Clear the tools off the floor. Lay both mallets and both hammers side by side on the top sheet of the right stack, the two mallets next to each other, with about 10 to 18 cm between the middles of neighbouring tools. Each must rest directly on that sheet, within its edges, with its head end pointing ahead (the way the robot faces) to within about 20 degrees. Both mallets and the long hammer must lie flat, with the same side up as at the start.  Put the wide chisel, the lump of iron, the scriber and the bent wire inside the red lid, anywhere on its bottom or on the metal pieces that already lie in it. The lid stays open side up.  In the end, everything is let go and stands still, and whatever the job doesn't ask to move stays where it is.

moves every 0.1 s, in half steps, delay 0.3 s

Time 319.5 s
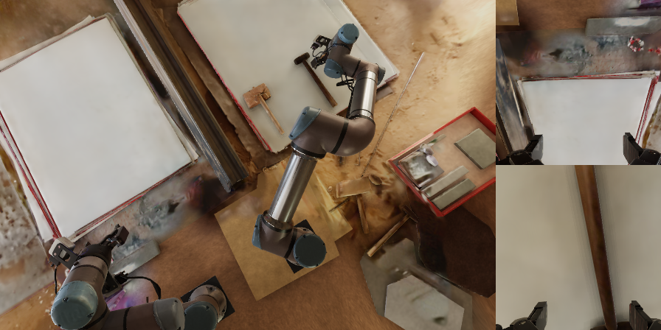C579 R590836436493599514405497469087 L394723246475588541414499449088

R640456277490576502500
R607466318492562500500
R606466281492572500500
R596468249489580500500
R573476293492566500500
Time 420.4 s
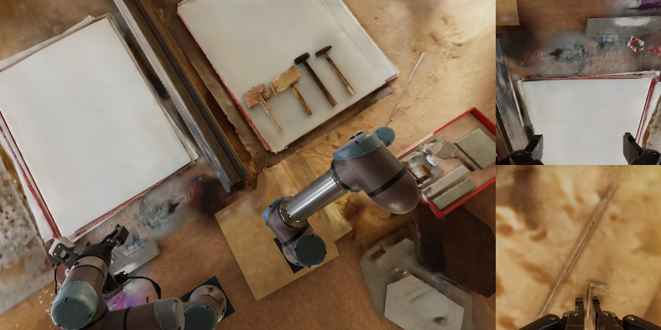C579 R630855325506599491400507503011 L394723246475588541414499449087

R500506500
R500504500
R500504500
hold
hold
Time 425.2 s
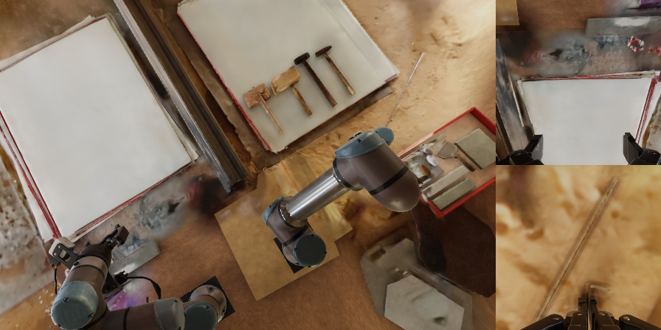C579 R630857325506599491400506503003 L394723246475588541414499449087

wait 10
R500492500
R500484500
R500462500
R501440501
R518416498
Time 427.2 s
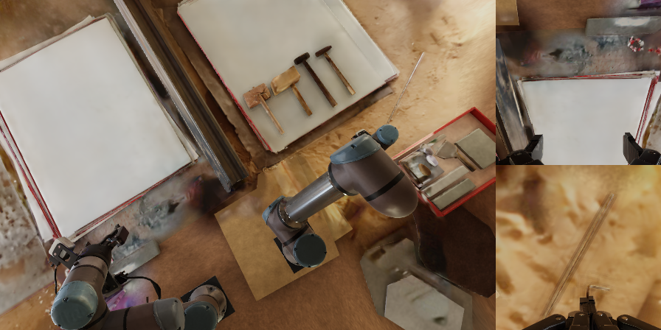C579 R632848325506599491400506503002 L394723246475588541414499449087

R593410484
R603398482503504503498
R582414487
R559436490
R535460495
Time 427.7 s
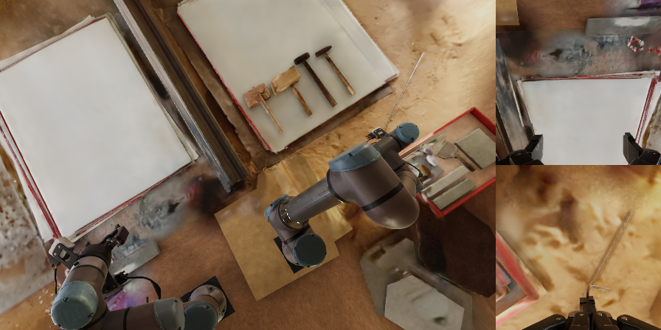C579 R643835322505600491400505504002 L394723246475588541414499449087

R520478500
R511488500
R507494501
hold
hold
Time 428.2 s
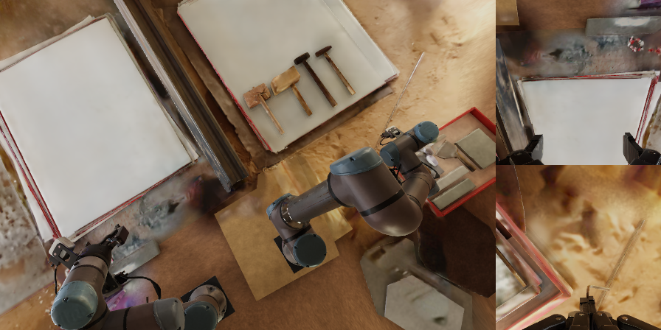C579 R651827321503600492400504505002 L394723246475588541414499449087

hold
R496502502
R496502502
R497504500
R496504499
R497502500
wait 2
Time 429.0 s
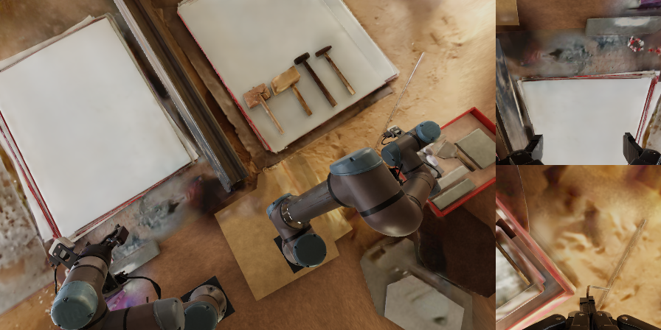C579 R652826321504600493400504505002 L394723246475588541414499449087

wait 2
R529504489500502500498
R605510459503506503498
R707520410506510506498
R692518415507510504498
R758528359509512505498
R698522385507510504498
R736532333509512503498
R679526367507508501498
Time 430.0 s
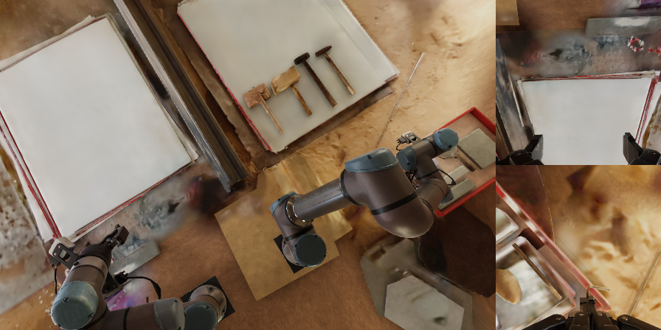C579 R669828314502600494400502509002 L394723246475588541414499449087

R691532334507510501498
R662528347507508501498
R620522382506506500498
R579514420
R543506455
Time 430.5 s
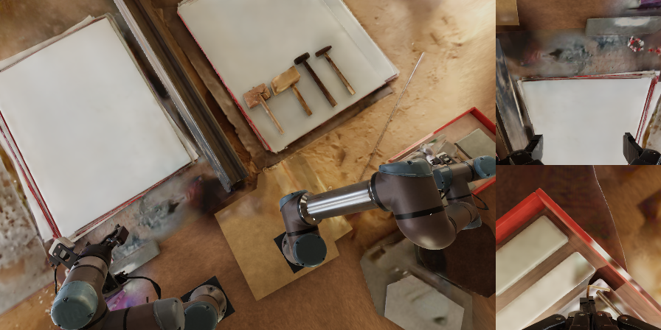C579 R700832293500600497401500514002 L394723246475588541414499449087

R522502477
R511500488
R504500496
R501500501
hold
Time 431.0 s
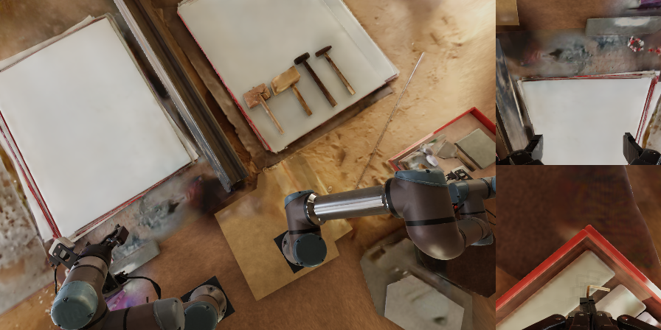C579 R712835281500600499401500516002 L394723246475588541414499449087

R499498504
R499498504
R497498503
R497498503
hold
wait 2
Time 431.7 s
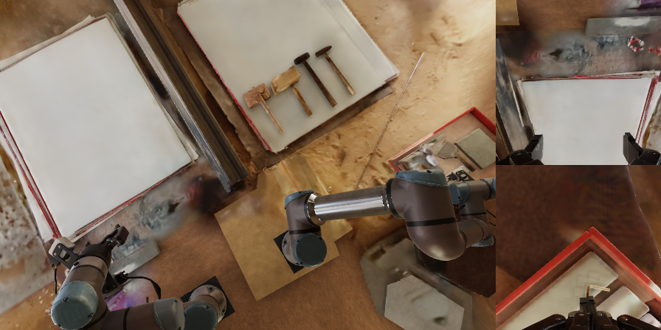C579 R713835280500600500401500516002 L394723246475588541414499449087

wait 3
R501506499
R501510499
R500512500
R500516500
R499522499
R500522500
R500522500
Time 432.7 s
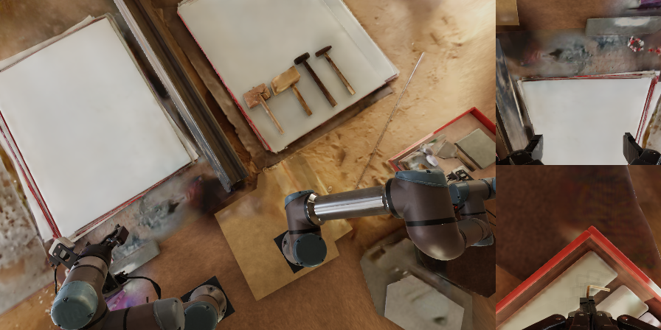C579 R713835281500600500401500516002 L394723246475588541414499449087

R500518500
R499514499
R499510499
R499508499499500501514
R499506499499500501514
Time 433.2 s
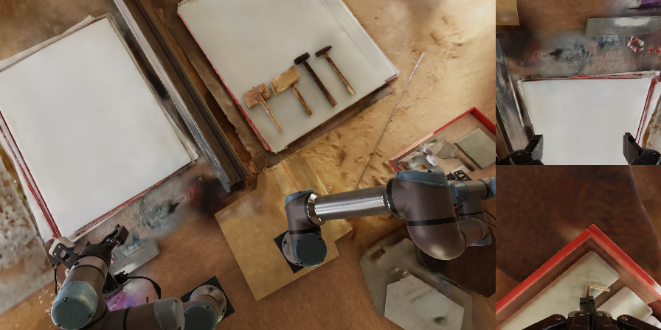C579 R713837281500600500401500516002 L394723246475588541414499449087

R500506500499500501514
R499504501501500501514
R501500501500500500509
hold
R501492501
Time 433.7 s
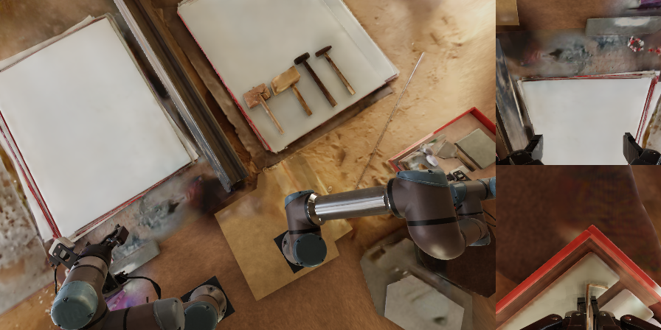C579 R713838280500600499401500516012 L394723246475588541414499449087

R501484501
R500462500
R500442500
R500412500
R500390500
R500374500
R500366500
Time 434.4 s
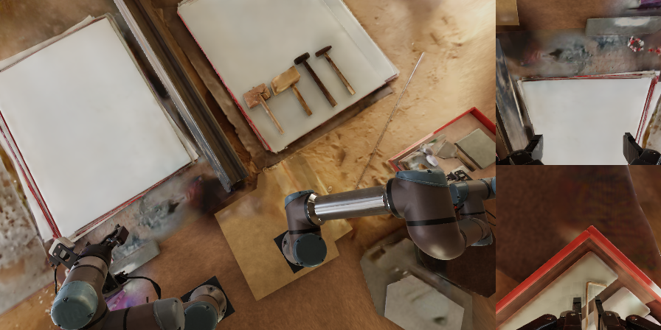C579 R713835280499600499401500516016 L394723246475588541414499449087

R500360500
R500358500
R500390500
R500424500
R500454500
